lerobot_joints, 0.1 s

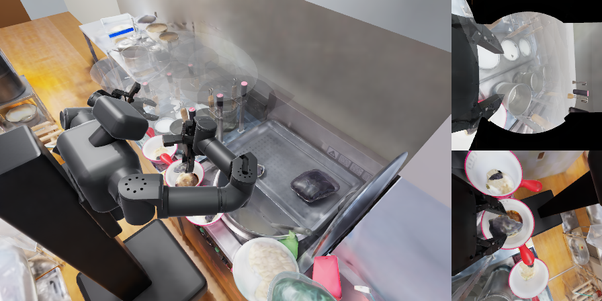R joints -84 -33 90 -122 -6 19 83, 277 23 144, -25 10 -96, 35 94 1, 63. L joints 22 23 44 -134 2 54 -64, 373 429 144, 75 -32 -57, -40 -92 -1, 108. Camera -37 -647 1078, 42 51 -76, 77 -64 0
{"right_j1.pos": -83.8, "right_j2.pos": -33.3, "right_j3.pos": 90.4, "right_j4.pos": -121.5, "right_j5.pos": -6.1, "right_j6.pos": 18.6, "right_j7.pos": 82.9, "right_grip.pos": 58, "left_j1.pos": 21.7, "left_j2.pos": 23.4, "left_j3.pos": 43.9, "left_j4.pos": -133.5, "left_j5.pos": 2.1, "left_j6.pos": 53.9, "left_j7.pos": -64.1, "left_grip.pos": 100}

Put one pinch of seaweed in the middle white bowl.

{"right_j1.pos": -84.2, "right_j2.pos": -33.9, "right_j3.pos": 91.4, "right_j4.pos": -122.8, "right_j5.pos": -6.7, "right_j6.pos": 16.6, "right_j7.pos": 82.9, "right_grip.pos": 58, "left_j1.pos": 21.7, "left_j2.pos": 23.4, "left_j3.pos": 43.9, "left_j4.pos": -133.5, "left_j5.pos": 2.1, "left_j6.pos": 53.9, "left_j7.pos": -64.1, "left_grip.pos": 100}
